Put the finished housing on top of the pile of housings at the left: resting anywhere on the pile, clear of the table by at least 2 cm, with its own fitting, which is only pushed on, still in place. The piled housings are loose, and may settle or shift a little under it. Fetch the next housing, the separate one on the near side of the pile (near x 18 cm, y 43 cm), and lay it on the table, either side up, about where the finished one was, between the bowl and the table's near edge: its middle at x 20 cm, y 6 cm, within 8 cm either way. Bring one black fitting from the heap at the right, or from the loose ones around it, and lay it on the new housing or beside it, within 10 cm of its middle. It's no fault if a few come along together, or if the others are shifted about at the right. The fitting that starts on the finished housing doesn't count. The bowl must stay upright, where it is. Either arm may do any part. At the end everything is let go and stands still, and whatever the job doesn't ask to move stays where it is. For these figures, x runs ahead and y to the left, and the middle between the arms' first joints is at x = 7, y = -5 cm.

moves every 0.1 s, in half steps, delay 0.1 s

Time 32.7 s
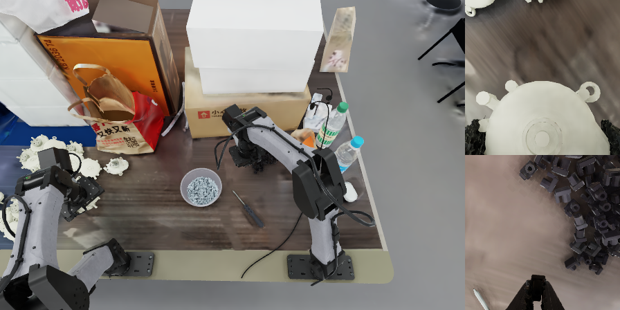C563 R513699340502600496593500538008 L392690303479597512565504576074

R497462475500476500492 L579480518516518503490
R498470467500476500492 L578484512515516504490
R500478462500476500492 L576486508516516506490
R503488458498478499493 L575486507516516506490
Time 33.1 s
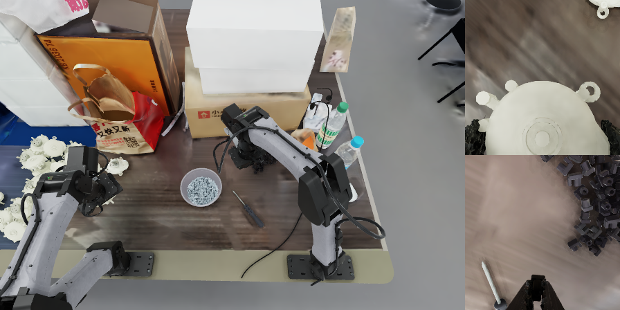C563 R513693335502600497588500547008 L406688307481596522577500564074

R506494455498476499493 L572486500519514505490
R504500457498476499493 L572488497521514506490
R503502458498478499493 L569490495521514506490
R499502463501478498493 L569492489522512505490
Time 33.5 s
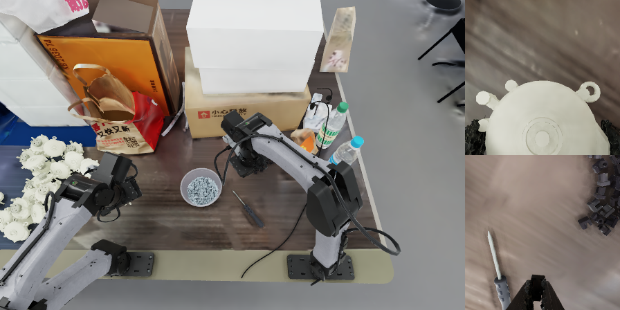C563 R514691327503600496582500558008 L422689307483594531588500548074

R498504465503478500493 L568492483523512503490
R498506467502478501493 L565492484523512503490
R497504469503478503493 L562492478524512502490
R493504471505478504493 L561496473526512503490
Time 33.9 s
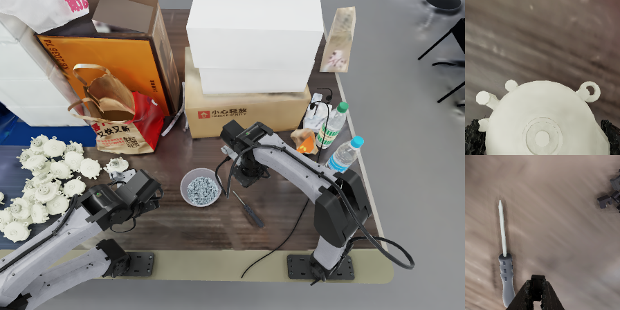C563 R515690320504600495576500565008 L433690303486591539594500535074

R492504472505478504493 L558500473524512502490
R489504473505478504493 L558502470524510502490
R490506474505478504493 L560502471524510502490
R490506474505478504493 L560500471526512500490
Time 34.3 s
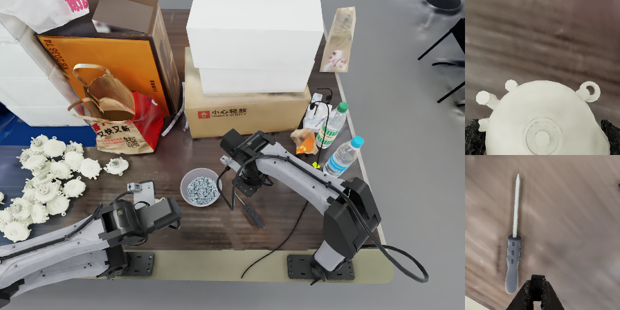C563 R516690313505600495569500572008 L444691297490587548598500520074

R492506472505478504493 L561510473524514499490
R490504471505478504493 L563516474525516497490
R490506474505478504493 L560520477525516497490
R489506473505478504493 L555532483521510494490
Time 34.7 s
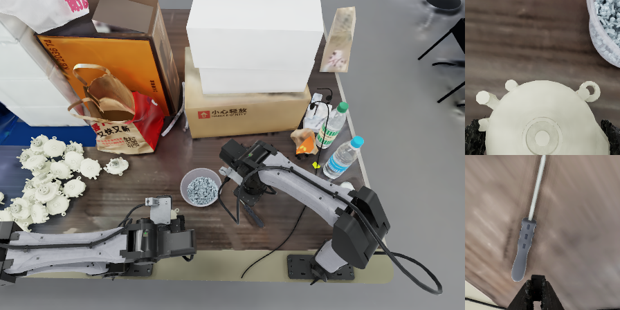C563 R516690306505600495561501579008 L454695290494583556600503506074

R490506474505480504493 L546538491518504491490
R491506477505480504493 L539540496515500491490
R490506487505484504493 L534528497512500492490
R489508491505486504493 L531520500510500490490
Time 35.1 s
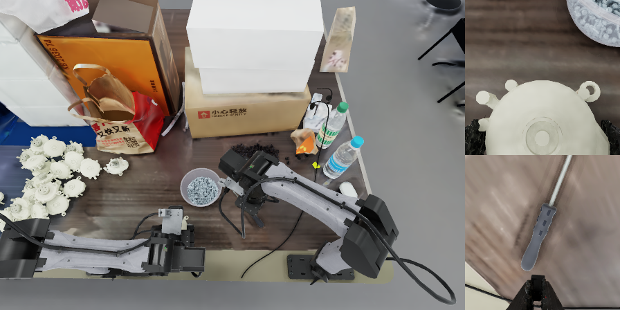C563 R517689299505600496553501585008 L459704287496580560600504501074

R489508491505486504493 L524518502508498491490
R489508488505486504493 L516518503508498494490
R488506493505486504493 L513516503508500494490
R488506495505488504493 L510512503507500495490
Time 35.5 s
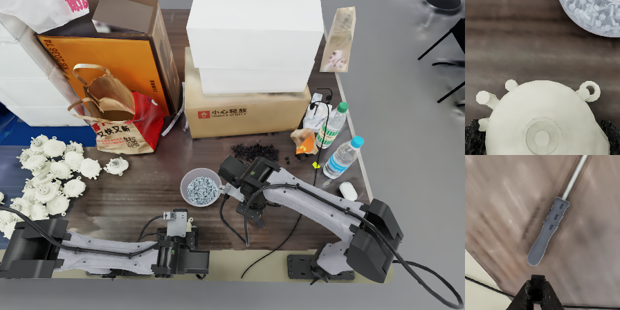C563 R517690296505600496548501588008 L461708287497579561600502502074

R489508501503490503493 L510506503508500496490
R488508498503488503493 L510504503508500496490
R490506497503484503493 L507504504507500498490
R491506492503480503493 L507504504507500498490
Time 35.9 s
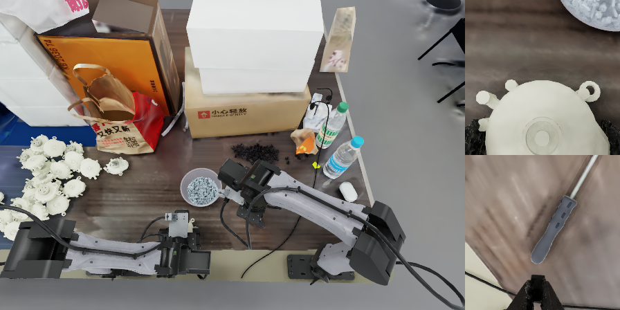C563 R517690294505600497544501590008 L462711287498579561600501502074

R490506497503484503493 L506502502508500499490
R490506502503490503493 L503498503508500499490
R491508505503494503493 L502498501506500499490
R492508506
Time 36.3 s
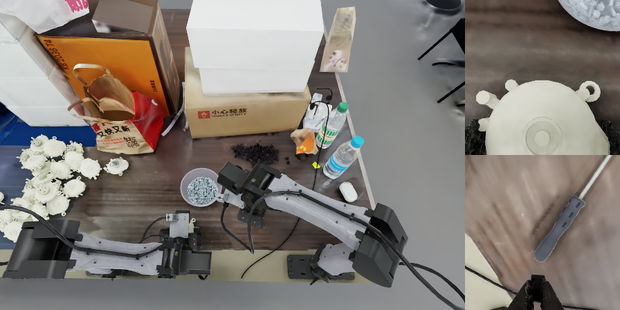C563 R517689292505600497538501593008 L463711287499579562600501502074

R491508508
R488508508
R491506508
R492506506
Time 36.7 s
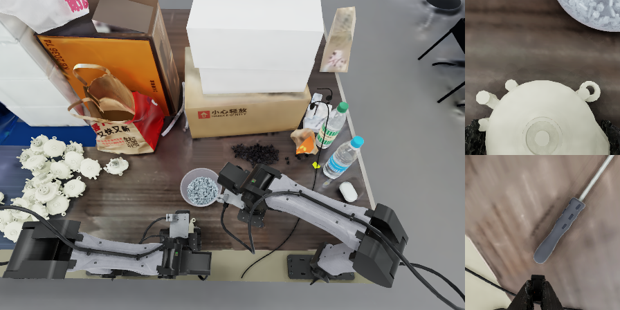C563 R517690293504600498537500593008 L463711287499578563600500502074

R496506505
R497504503
R500504500
R502504501
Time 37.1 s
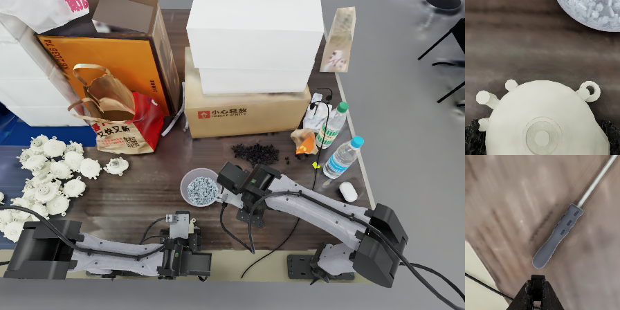C563 R516690293503600499536500593008 L463711287499578563600500502074

R502504501
R502504501
R502504501
R502504501
R502504501
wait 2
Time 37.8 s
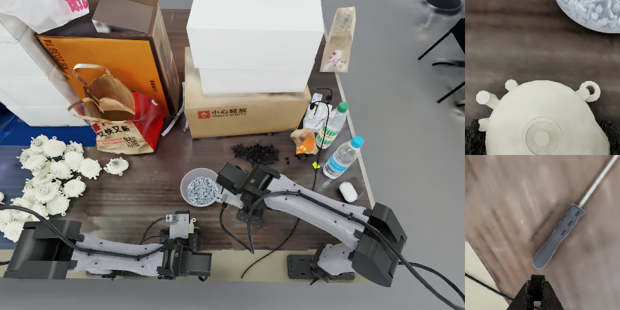C563 R516690293503600498536500593008 L463711287499578563600500502074

hold
hold
L500498500500500500520
L500498500500500500520
L500498500500500500518
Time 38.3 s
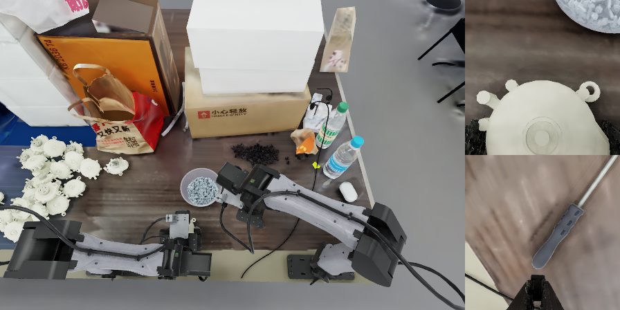C563 R516690293504600499536500593008 L463711287499577563600500502083

hold
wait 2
L499478494
L499456489
L494428485496500499500
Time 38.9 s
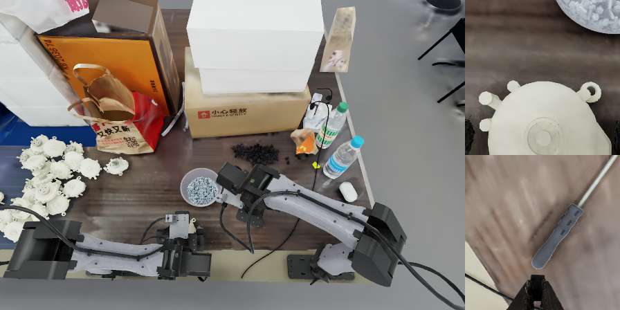C563 R516690293504600499536500593008 L463710287498577564600501501092

L490408484491498495500
L480416486488498498500
R485502496 L453432495483498504500
R472504493 L429448501478498508500
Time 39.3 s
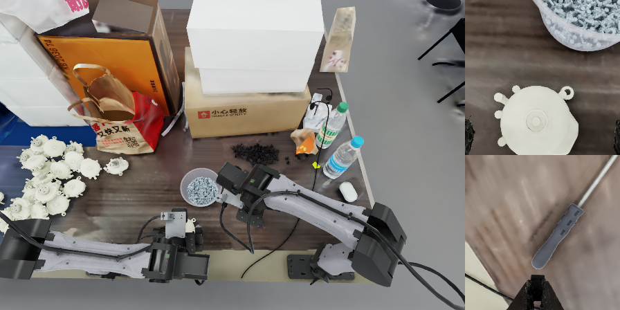C563 R516690293504600499536500593008 L464698286502578563600497501092

R462504490 L421454505475500508500
R442500489 L415466516474500507500
R424494492504504508493 L412482519472504508500
R414490491505504509493 L415494518472508508500
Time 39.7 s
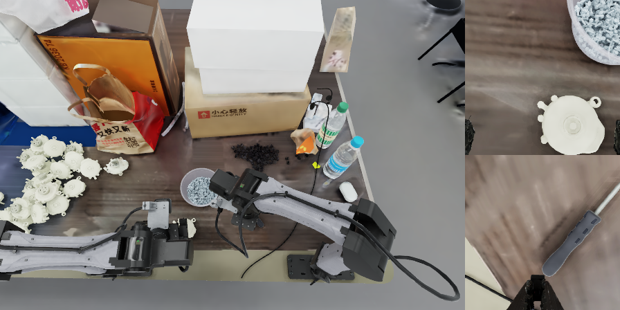C563 R512694290508600497534501594008 L453690289500582557600496505092

R410492490504506508493 L412506516471512510500
R408494486504506508493 L415512513470516509500
R408496486502506507493 L423510512469518506500
R409506485502506507493 L433508512470522502500
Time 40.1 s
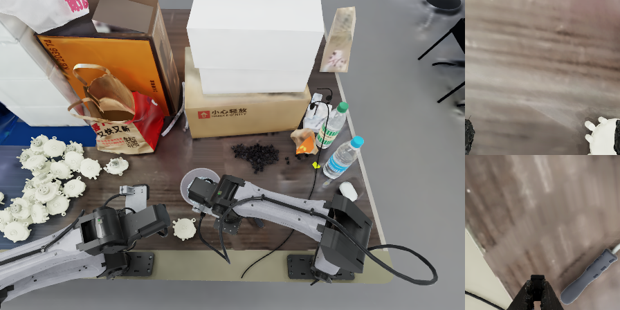C563 R500695288507600498533500594008 L437688295495587548599499512092

R409514485502508507493 L441508511470528499500
R419518485502508507493 L457508511473530496500
R432528488502506507493 L476502511476534491500
R444532493502506507493 L494496513482534488500
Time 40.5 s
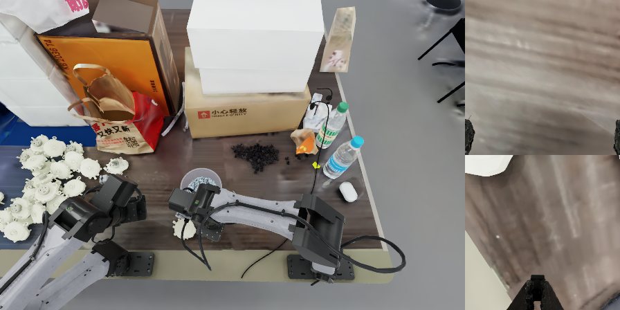C563 R489700285508600498534500594008 L422689298490593534599505516092

R451532496501506508493 L503490518486530486500
R454526499502504510493 L508488522491526485500
R462520500502504510493 L516486518499520486500
R470518499501502508493 L521486515504516485500
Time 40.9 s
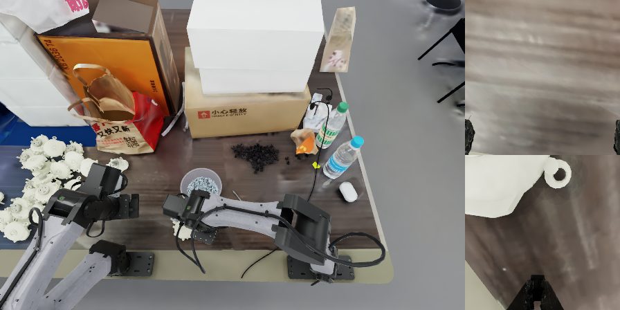C563 R484706284507600498535499594008 L417690298492597524599506508092

R478518498501502506493 L524484515507512485500
R484520497 L523484516507510485500
R489522494 L520484516509508486500
R492520494 L520484516509506486500
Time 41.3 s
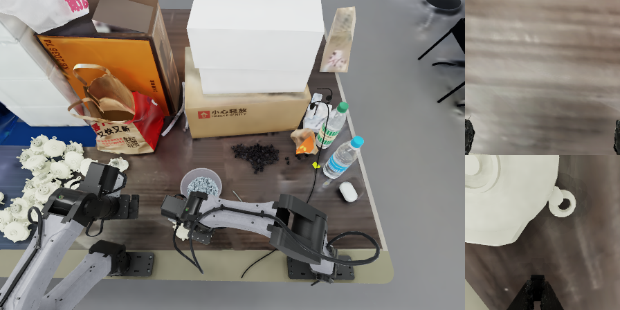C563 R481709285504600499536499593008 L418690298494597524600505504092

R495520493 L517488514507504488500
R494518495 L512492510504502493500
R495514493 L508496509
R495510493 L504496508
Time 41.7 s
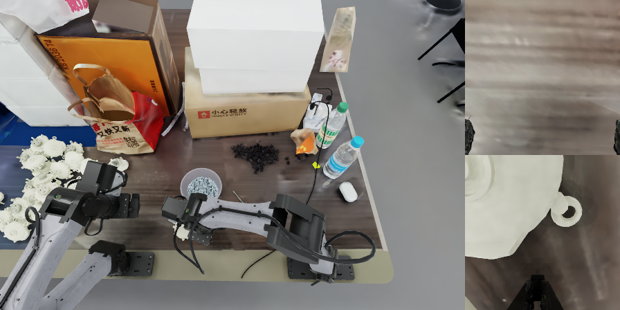C563 R481711285504600499536499593008 L419688299499597525600501502092

R495506493 L502498507
R497506495 L501498506
R498506493 L501500506
R498504493 L501500506
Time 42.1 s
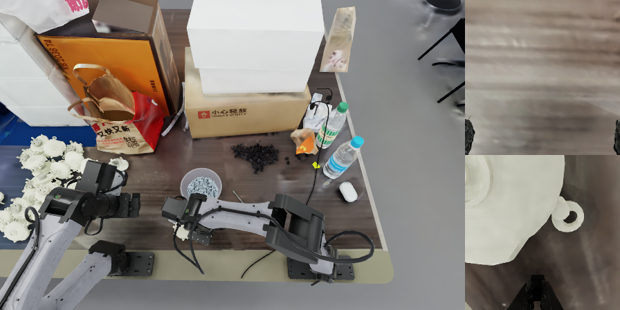C563 R481712284504600499536499593008 L420688300500597525600500502092

R499502494
hold
hold
hold
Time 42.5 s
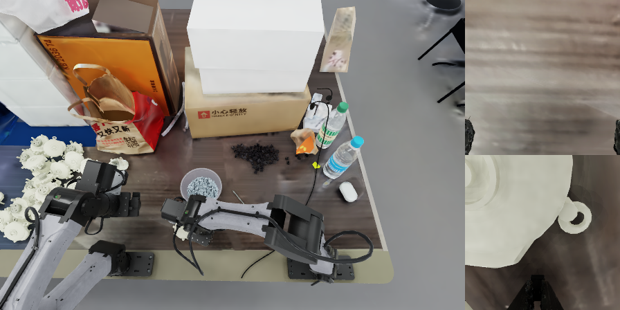C563 R481712284504600499536499593008 L420688300500596526600500502092

R498500499499500502527
R498500499499500502527
R500500500500500500521
hold
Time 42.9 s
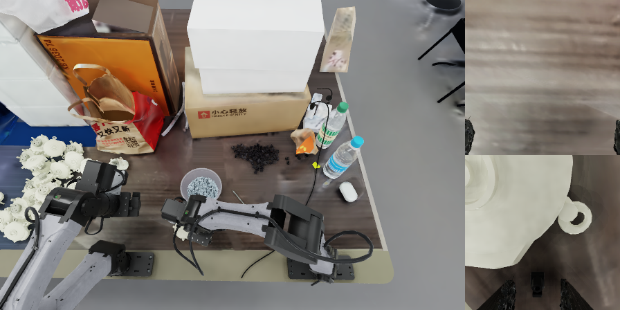C563 R481712284504600499536499593033 L420688300500596526600500502092

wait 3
R500476500500500503500
R498454499
R498416499504500514500
R497376500508500522500
R493348502512500530500
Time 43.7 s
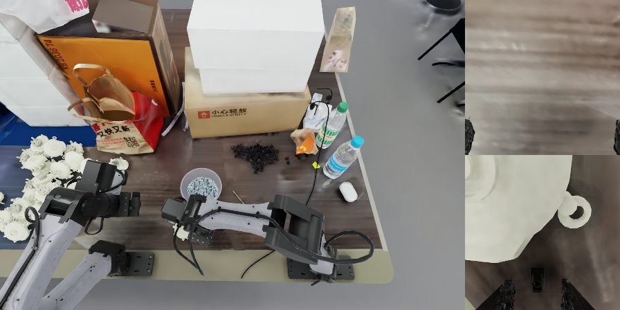C563 R481710284504600499536499593034 L420688300500596526600499502093

R493336502513500534500
R494360501513500534500
R500386500513500531500
R504422501511500522500
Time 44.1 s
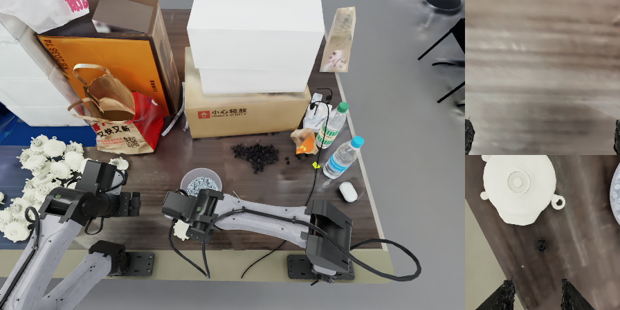C563 R479691284488599504536501593034 L420688300500596526600499502093

R506450502507500514500
R506470502506500508500
R507478504505500504500
R507476504505500504500
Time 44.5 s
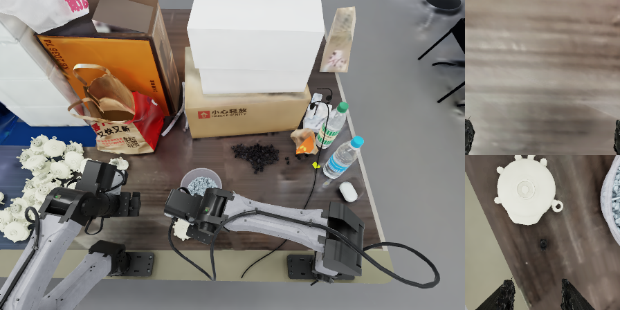C563 R479686284482598506536501593034 L420688300500596526600499502093

R506476502506500505500
R505474504506500505500
R505478504506500505500
R503488503
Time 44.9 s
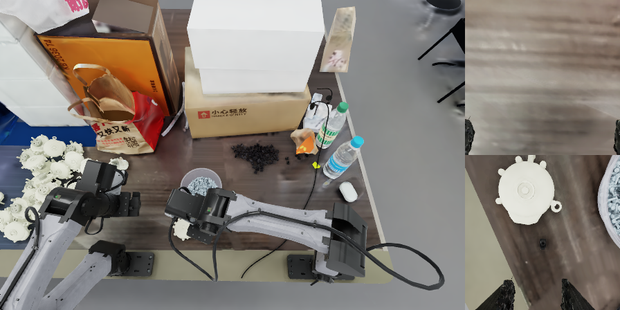C563 R479684284480598507536501593034 L420688300500596526600499502093

hold
R502504501
R503506500
R503504500
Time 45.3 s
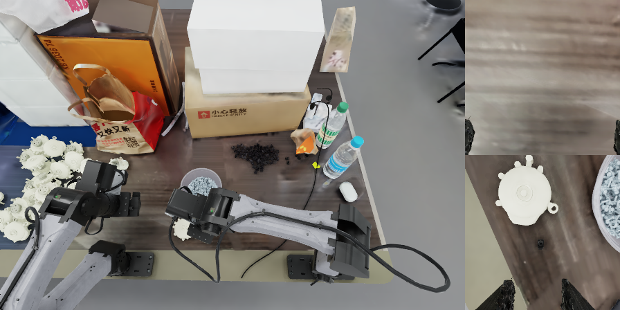C563 R479683284479597509536499593034 L420688300500596526600499502093

R501506498
hold
hold
hold
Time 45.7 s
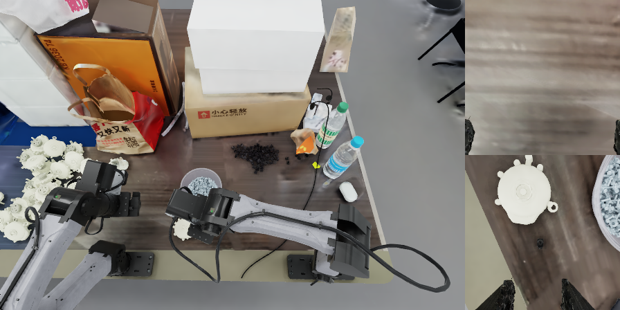C563 R480683284480598509536499593034 L420688300500596526600499502093

hold
hold
hold
hold
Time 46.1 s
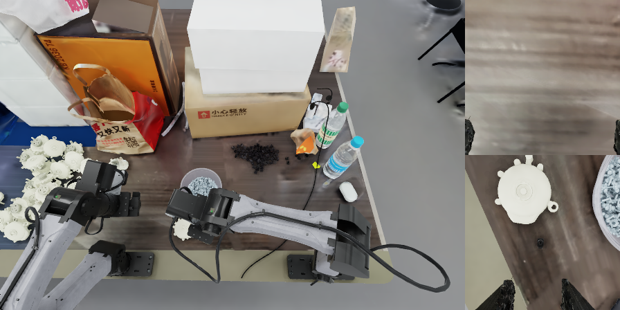C563 R480683284480598509536499593034 L420688300500596526600500502093

hold
hold
hold
hold
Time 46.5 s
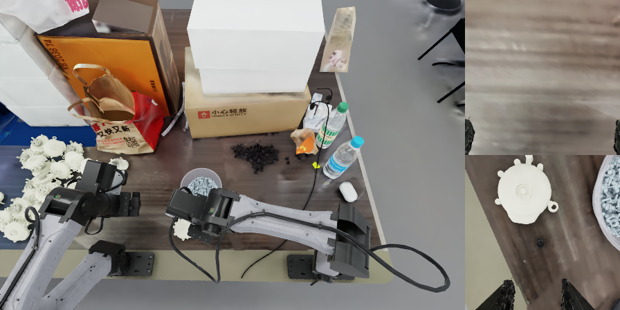C563 R480683284480598509536499593034 L420688300500596526600500502093

done
